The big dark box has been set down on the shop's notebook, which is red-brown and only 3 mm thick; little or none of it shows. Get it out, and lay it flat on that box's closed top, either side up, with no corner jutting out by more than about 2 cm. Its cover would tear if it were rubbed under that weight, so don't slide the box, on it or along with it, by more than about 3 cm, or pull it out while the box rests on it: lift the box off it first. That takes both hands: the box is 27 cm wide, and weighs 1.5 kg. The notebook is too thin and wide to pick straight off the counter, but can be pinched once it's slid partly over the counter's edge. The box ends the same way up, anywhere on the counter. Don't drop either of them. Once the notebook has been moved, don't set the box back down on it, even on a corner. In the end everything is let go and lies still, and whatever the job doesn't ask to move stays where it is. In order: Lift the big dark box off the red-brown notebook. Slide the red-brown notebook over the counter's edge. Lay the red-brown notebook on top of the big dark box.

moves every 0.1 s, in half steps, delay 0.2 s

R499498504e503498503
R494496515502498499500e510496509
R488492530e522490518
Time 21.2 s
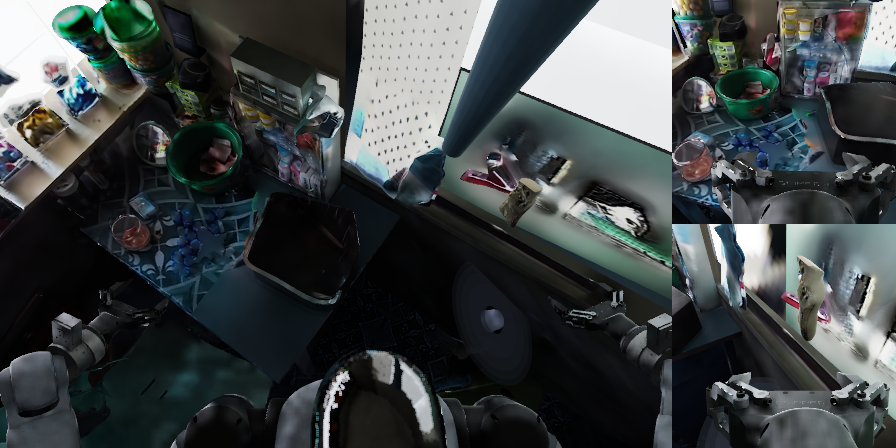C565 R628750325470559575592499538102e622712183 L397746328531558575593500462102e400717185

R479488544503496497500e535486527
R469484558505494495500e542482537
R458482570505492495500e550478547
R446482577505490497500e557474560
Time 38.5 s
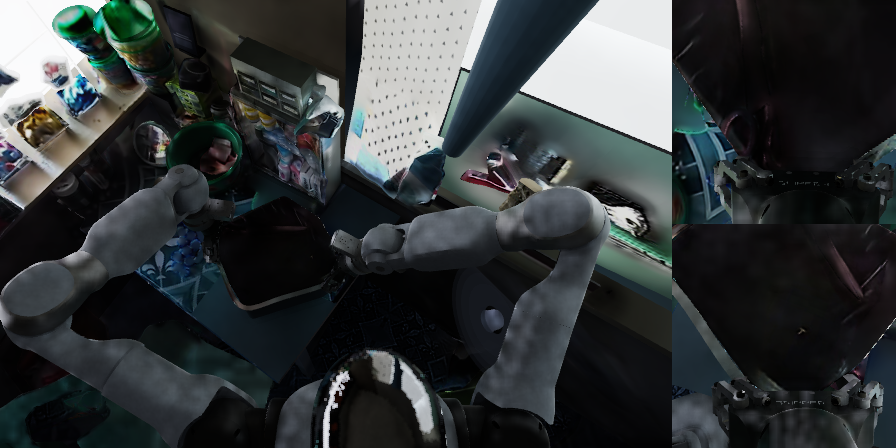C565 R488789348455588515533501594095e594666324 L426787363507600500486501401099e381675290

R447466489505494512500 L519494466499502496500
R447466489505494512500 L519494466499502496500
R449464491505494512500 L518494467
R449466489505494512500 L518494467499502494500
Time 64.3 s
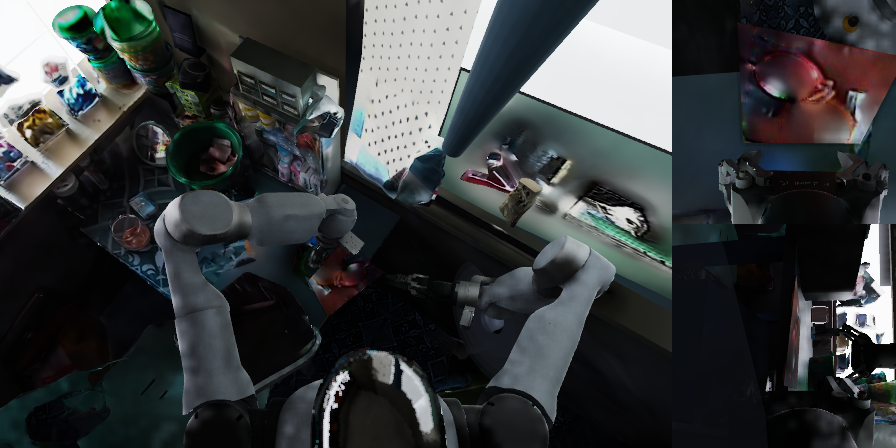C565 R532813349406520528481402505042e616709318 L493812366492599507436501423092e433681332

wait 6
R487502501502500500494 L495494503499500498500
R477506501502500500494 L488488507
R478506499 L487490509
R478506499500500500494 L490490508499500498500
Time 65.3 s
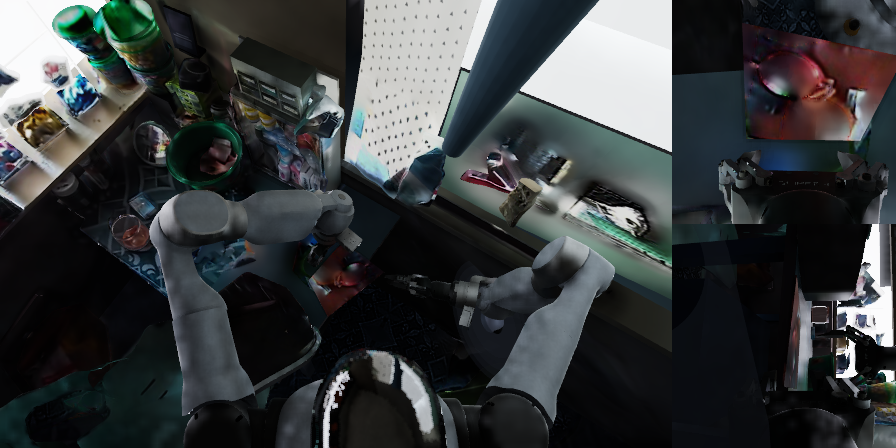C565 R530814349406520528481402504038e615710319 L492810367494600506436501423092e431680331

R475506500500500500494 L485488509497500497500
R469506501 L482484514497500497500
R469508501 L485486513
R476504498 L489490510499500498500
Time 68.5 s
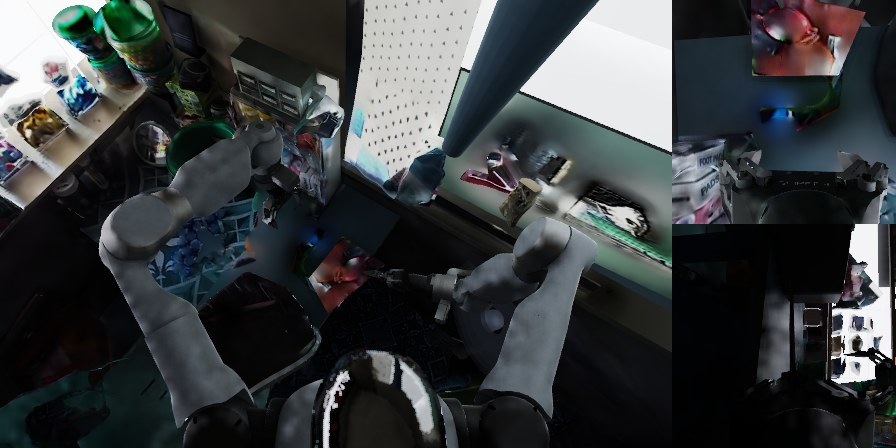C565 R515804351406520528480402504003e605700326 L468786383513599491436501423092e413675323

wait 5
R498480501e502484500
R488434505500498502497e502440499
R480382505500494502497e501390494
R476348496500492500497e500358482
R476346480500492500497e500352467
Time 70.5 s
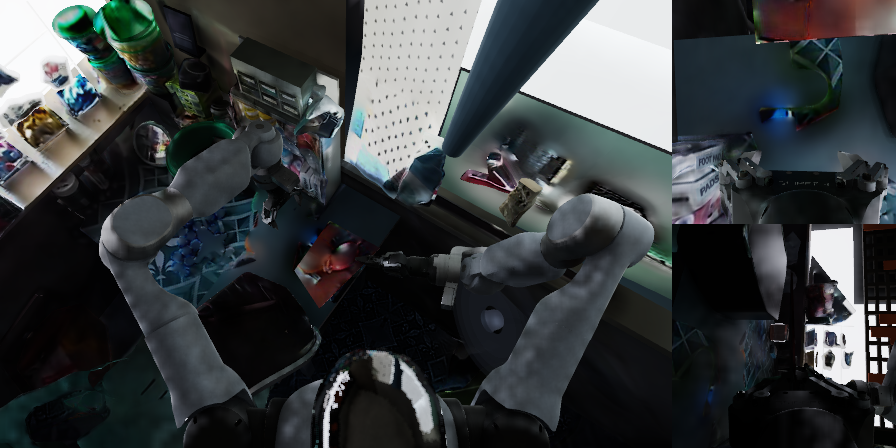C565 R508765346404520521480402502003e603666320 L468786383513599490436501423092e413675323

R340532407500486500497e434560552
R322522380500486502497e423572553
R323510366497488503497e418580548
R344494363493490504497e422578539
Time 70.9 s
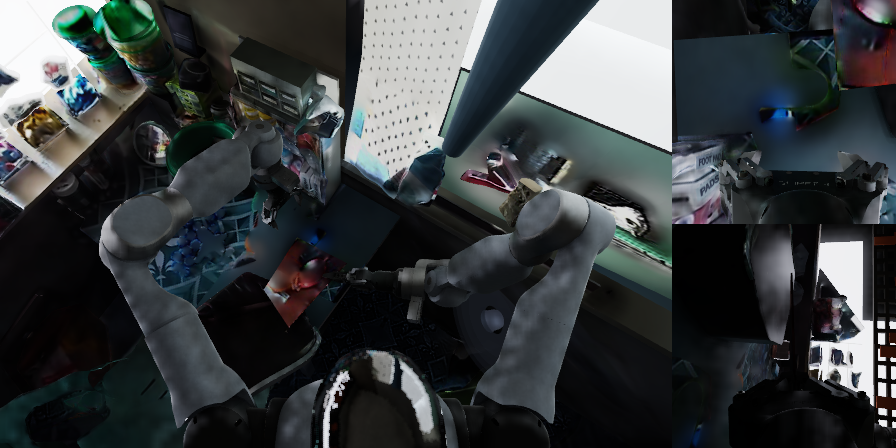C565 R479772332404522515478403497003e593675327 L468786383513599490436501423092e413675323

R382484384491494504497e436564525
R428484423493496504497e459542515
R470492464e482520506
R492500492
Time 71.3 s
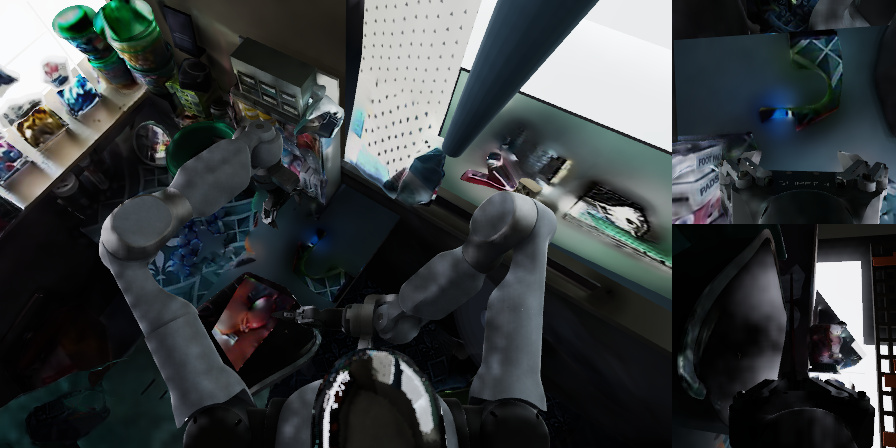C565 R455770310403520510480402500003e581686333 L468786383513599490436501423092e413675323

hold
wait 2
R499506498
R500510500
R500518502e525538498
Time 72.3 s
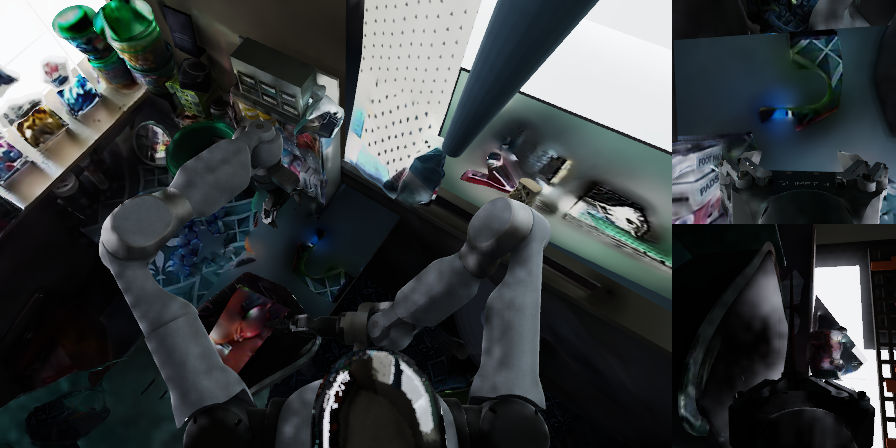C565 R454775308402519510481402501003e583695334 L468786383513599490436501423092e413675323

R498512500499500494508e516512496
R498504501500500492513e520502495
R496498501499500489508
R496496499498500485514
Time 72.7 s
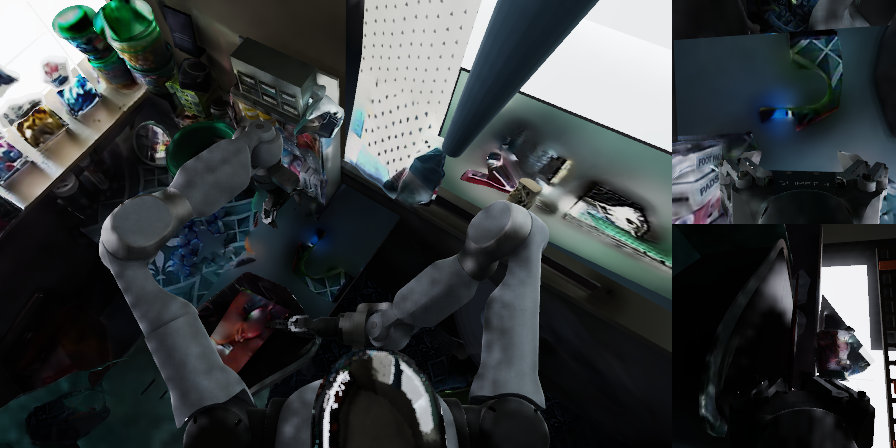C565 R454778309403524510476403501014e583696334 L468786383513599490436501423092e413675323

R494496499498498483510
R501498496499498485508e514482495
R507500498501500486500e524492494
R519500498498500491500
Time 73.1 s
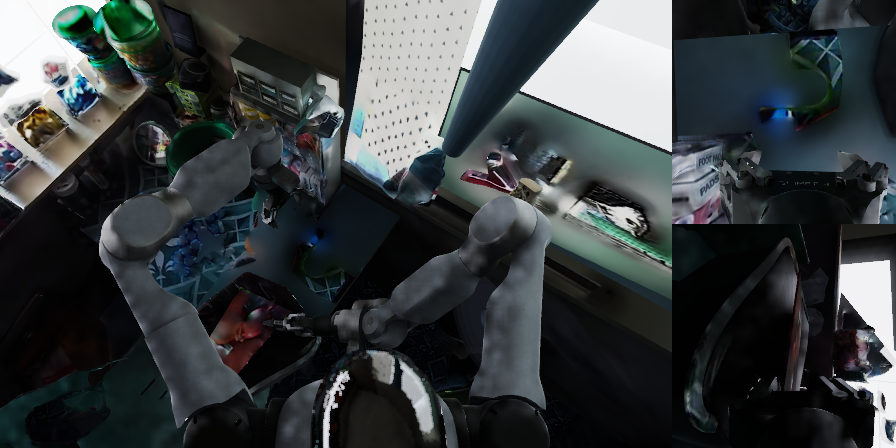C565 R453779309407536509464407502028e584691333 L468786383513599490436501423092e413675323

R524494496
R531500499
R519500497e529506493
R519498498500500498509e531506491
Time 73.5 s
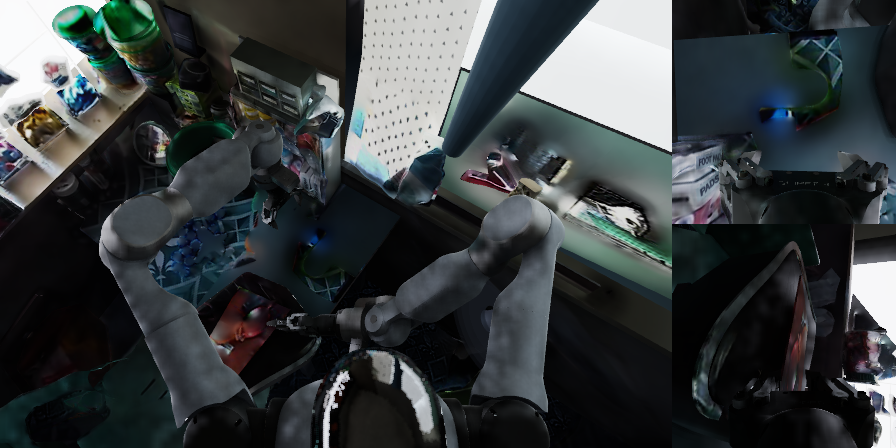C565 R457779308408539509461408503029e589690332 L468786383513599490436501423092e413675323

R523492498500502500509
R528490495500500500507
R530492495
R521494499
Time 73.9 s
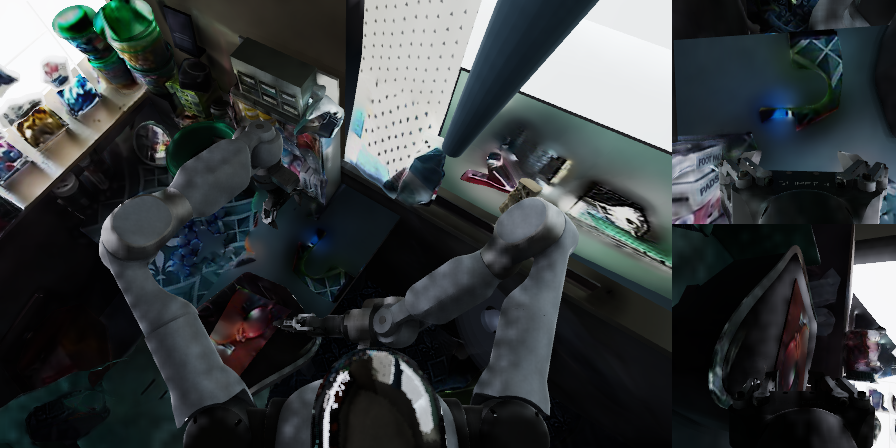C565 R462778308409540509460408503038e595689330 L468786383513599490436501423092e413675323

R519490498500500500506
R523484498500500500506
R526482496e533484483
R524482496e533486483
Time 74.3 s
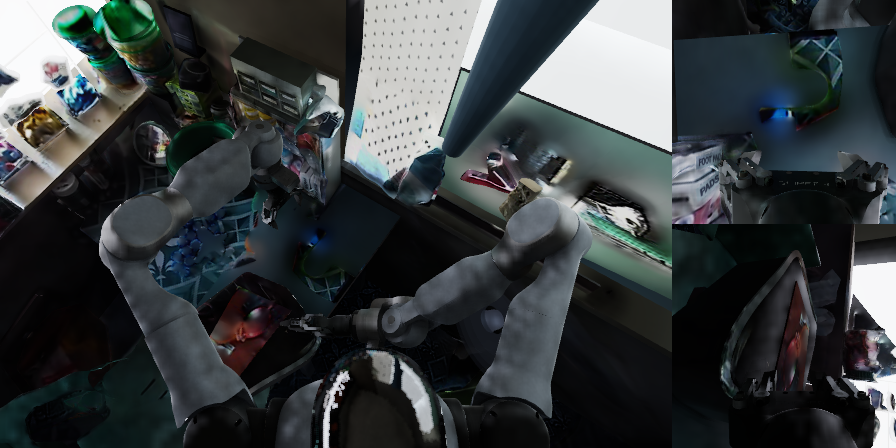C565 R466776308409540509460408503043e599686328 L468786383513599490436501423092e413675323

R525484498
R523484498
R523484498
R523482498
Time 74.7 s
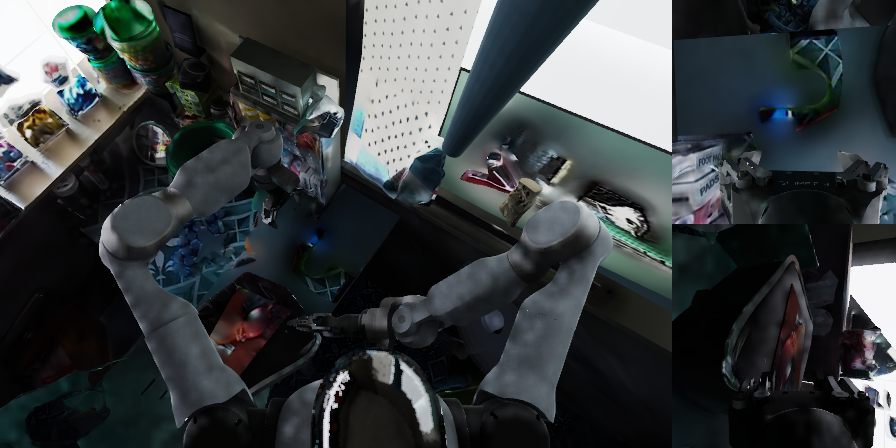C565 R471772307409540509460408503044e605683325 L468786383513599490436501423092e413675323

R521484499
R511490499
R504498499
hold
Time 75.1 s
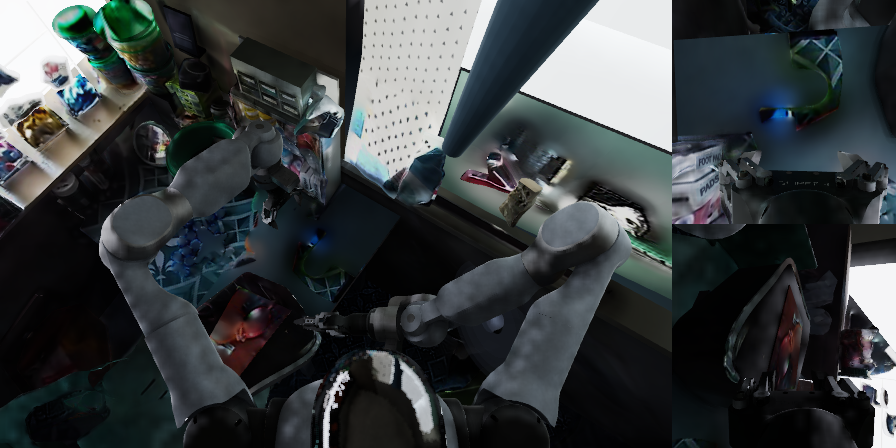C565 R475770307409540509460408503044e608679322 L468786383513599490436501423092e413675323

hold
hold
hold
hold
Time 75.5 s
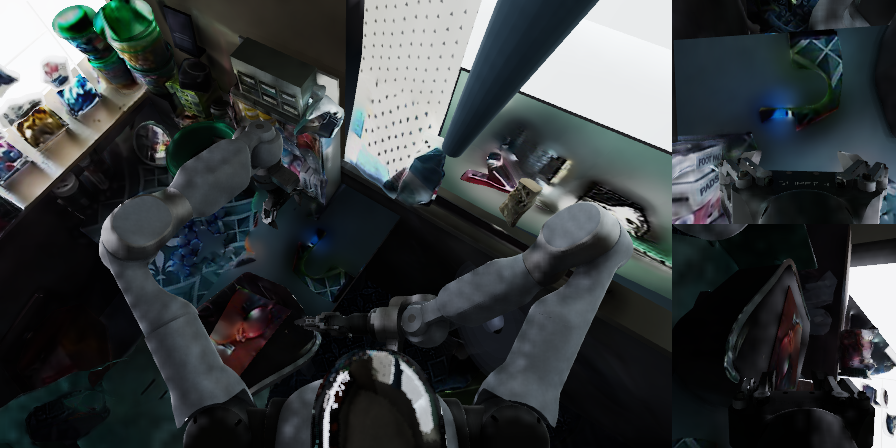C565 R475770307409540509460408503044e609679322 L468786383513599490436501423092e413675323

hold
hold
hold
hold
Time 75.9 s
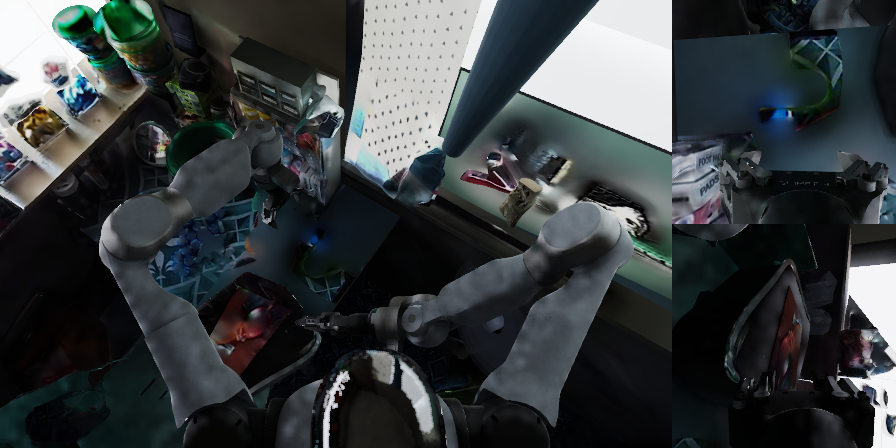C565 R475770307409540509460408502044e609679322 L468786383513599490436501423092e413675323

hold
hold
hold
hold
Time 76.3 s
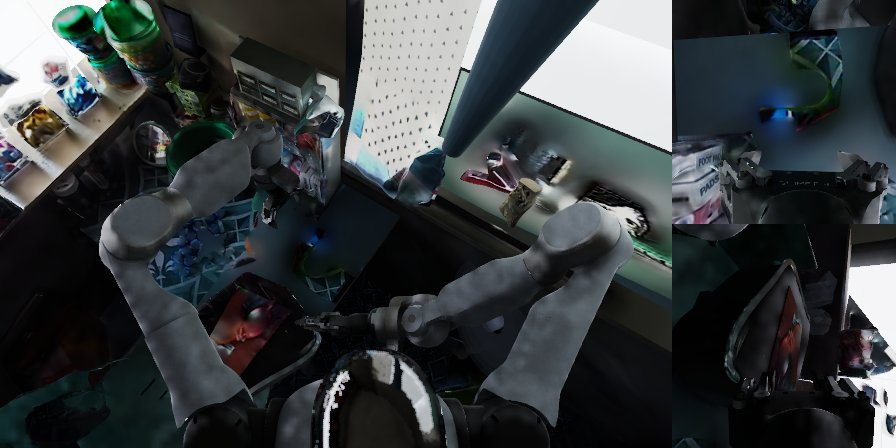C565 R475770307409540509460408502044e609679322 L468786383513599490436501423092e413675323

done
